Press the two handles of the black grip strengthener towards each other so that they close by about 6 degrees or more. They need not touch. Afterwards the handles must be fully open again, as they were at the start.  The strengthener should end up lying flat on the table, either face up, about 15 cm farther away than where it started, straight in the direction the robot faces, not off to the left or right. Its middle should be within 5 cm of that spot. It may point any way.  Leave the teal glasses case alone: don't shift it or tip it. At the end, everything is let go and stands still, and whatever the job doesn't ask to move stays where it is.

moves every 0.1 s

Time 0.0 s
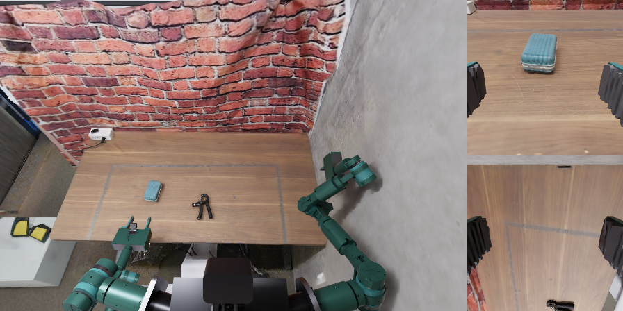C556 R599765388500596528502528404080e572753351 L381818361503537593600500496080e377796221

L512501503496499500500
L525498507494499499500
L538498510491498499500
L546498512489497499500
L548497514489497498500e525526556
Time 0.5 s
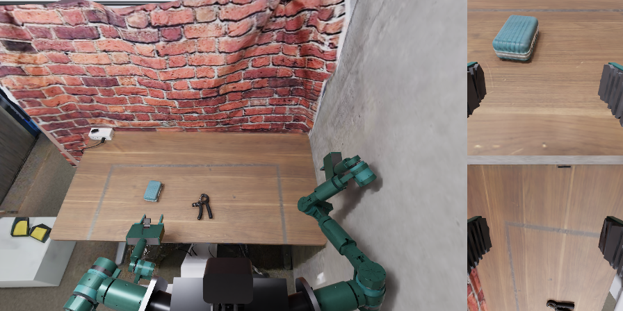C556 R599765388500596528502528404080e572753351 L398820364500554584600499501080e391805236

L547498513488497498500e521522562
L547496514489498499500
L548497515489497498500
L549499515489497498500e538501559
L549499514489497499500e529497558
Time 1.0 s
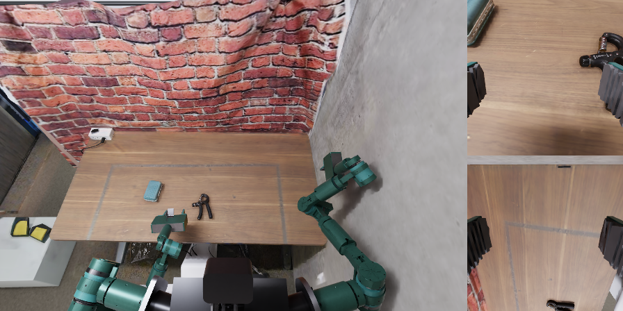C556 R599765388500596528502528404080e572753351 L424821370496572569600498507080e410810267

L546501514489497499500
L548502514488498498500
L549505513487497498500e525484552
L547507513487497498500e514483556
L539508512488498499500
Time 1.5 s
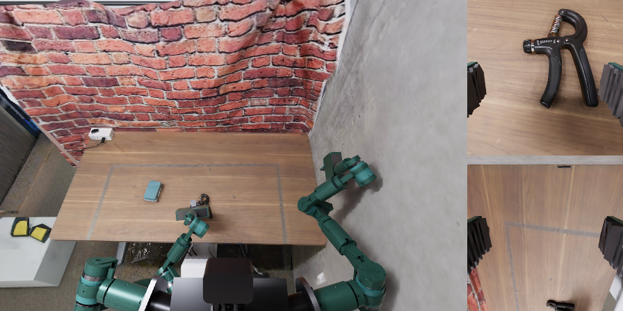C556 R599765388500596528502528404080e572753351 L449825376494587548599499513080e424803293

L534508510489498499500
L525506508492498499500e504486530
L516505506495499499500
L508502503
L503500502e496500504
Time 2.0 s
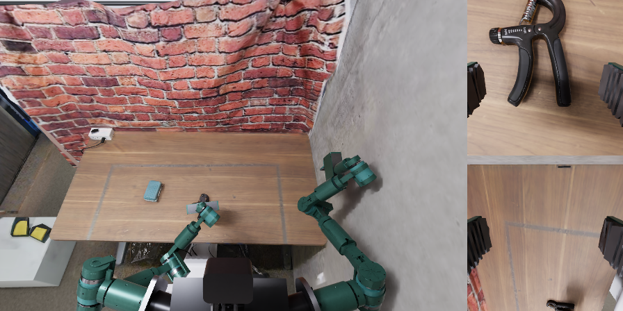C556 R599765388500596528502528404080e572753351 L458828378494593537599501515080e428797305

Le495501503
hold
hold
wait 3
L496509505
L493518511501499500500
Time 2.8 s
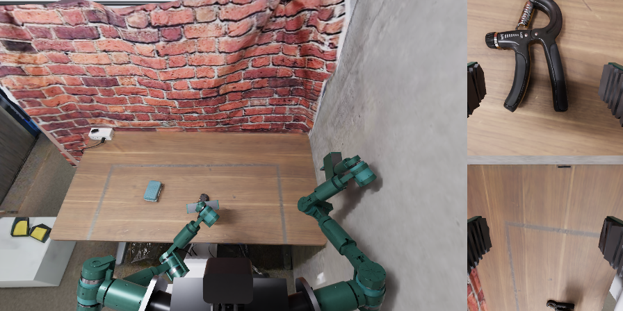C556 R599765388500596528502528404080e572753351 L458830381494592539599500515080e426797306

L494523509
L496526506e476508506
L498523503e475506509
L499520500
L499515500
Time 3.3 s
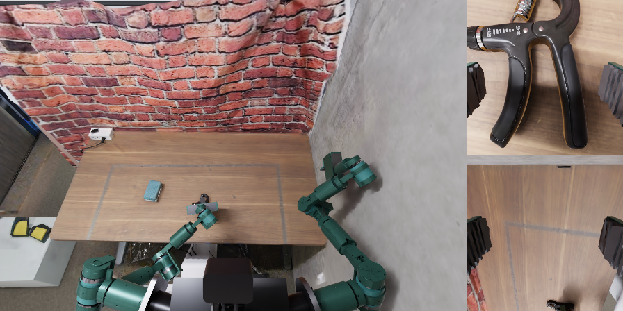C556 R599765388500596528502528404080e572753351 L456842383494592539599500516080e417800308

L499511500e487502505
L500507500e486501508
L499503500
L500501500500500499460
L500500500500500499460
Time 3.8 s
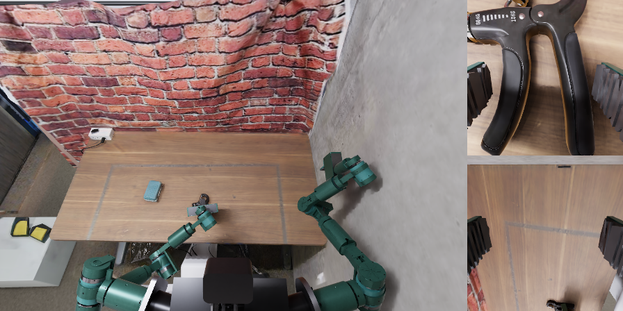C556 R599765388500596528502528404080e572753351 L456845383494592539599500516065e414801309

L500500500500500500460
L500500500500500500460
L500500500500500500460
L500500500500500500460
L500500500500500500460
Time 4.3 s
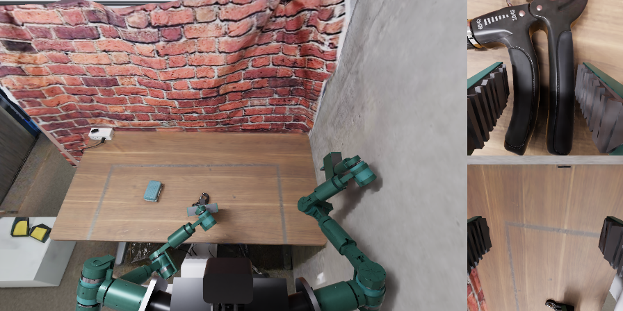C556 R599765388500596528502528404080e572753351 L456845383494592539599500516046e414801309

L500500500500500500460
L500493501
L500486502
L500482509e495491520
L500480515e494487526
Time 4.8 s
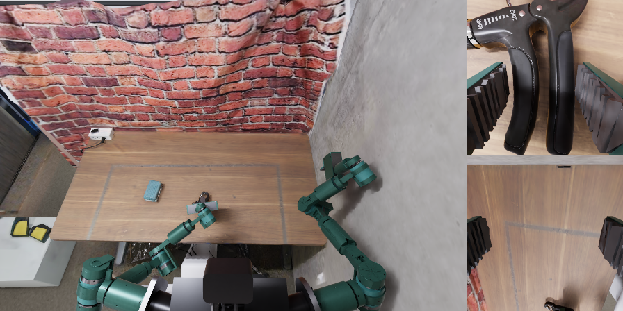C556 R599765388500596528502528404080e572753351 L456839385494592538599499516046e414799313

L500487510
L500496503
hold
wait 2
L500499513
L500498527
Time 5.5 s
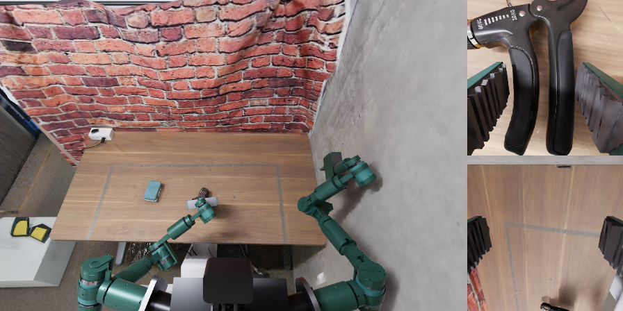C556 R599765388500596528502528404080e572753351 L456837390494592538599500516046e414795319

L499497539
L500495546
L500498548e502471532
L500501548e504468531
L499508537
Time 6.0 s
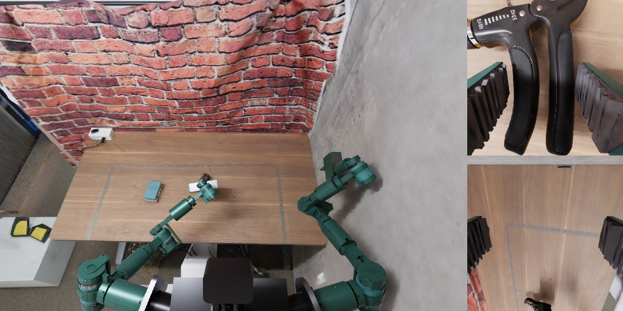C556 R599765388500596528502528404080e572753351 L456838414494592538599500516046e415783333

L500512528500500501490
L500513516
L500513506
L501509502
L500504500
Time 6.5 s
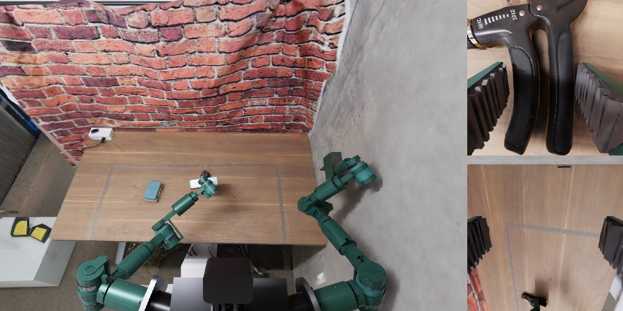C556 R599765388500596528502528404080e572753351 L455844420493592538599501516046e418778336

hold
Le497497503
Le497497503
hold
L500500500500500500535
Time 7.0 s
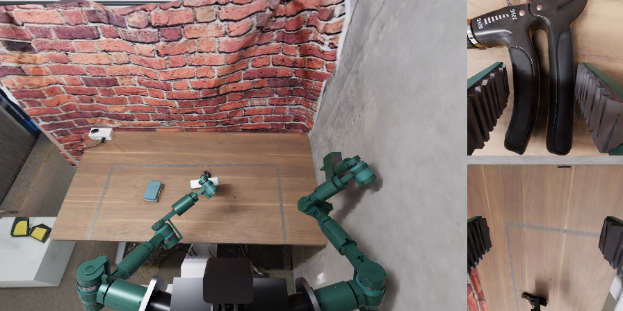C556 R599765388500596528502528404080e572753351 L456844420493592538599501516048e418778336

L500500500500500500535
L500500500500500500529
L500500500500500500517
L501500500500500500505
hold
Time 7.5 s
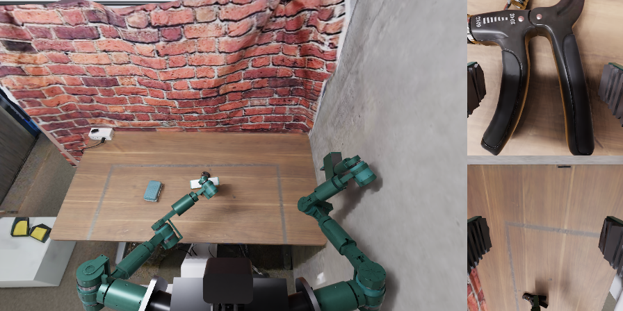C556 R599765388500596528502528404080e572753351 L456844420493592538599501516080e418778336

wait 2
L500491500
L500482500
L501469495
L501460489
L502468490
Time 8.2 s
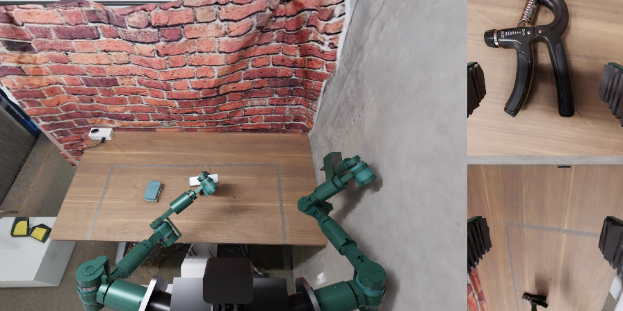C556 R599765388500596528502528404080e572753351 L457830417494592538599500515080e416777338

L501479492
L500490496
L500498499e497497503
Le497497503
hold
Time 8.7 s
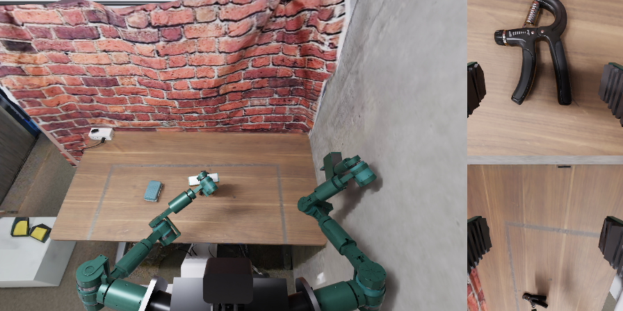C556 R599765388500596528502528404080e572753351 L456826415493592538599501516080e415776339

hold
hold
hold
hold
hold
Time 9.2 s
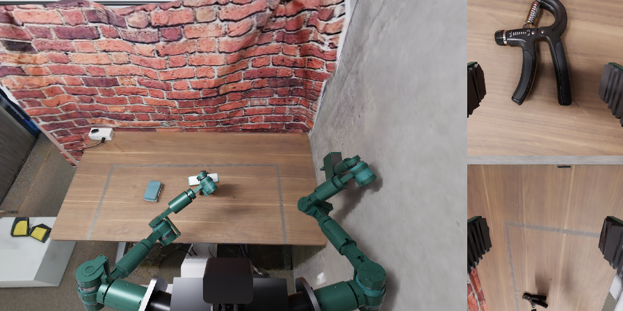C556 R599765388500596528502528404080e572753351 L456826415493592538599501516080e415776339

hold
hold
hold
hold
hold
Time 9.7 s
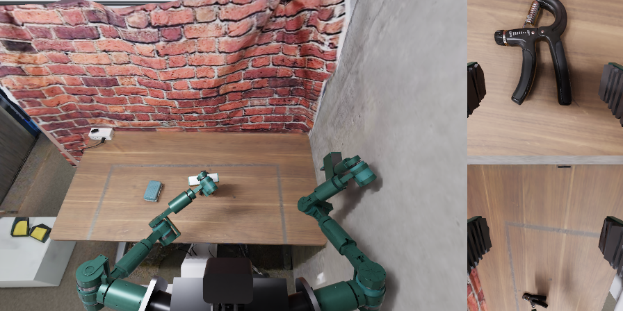C556 R599765388500596528502528404080e572753351 L456826415493592538599501516080e415776339

hold
hold
hold
hold
hold
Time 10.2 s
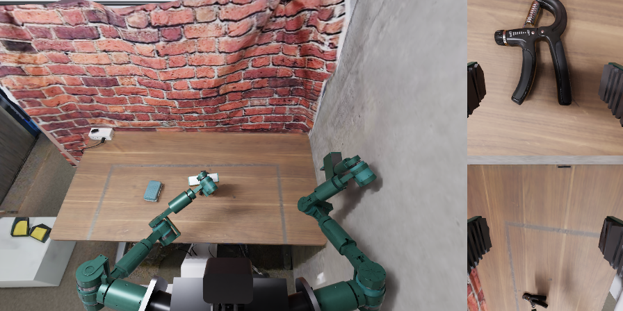C556 R599765388500596528502528404080e572753351 L456826415493592538599501516080e415776339

done
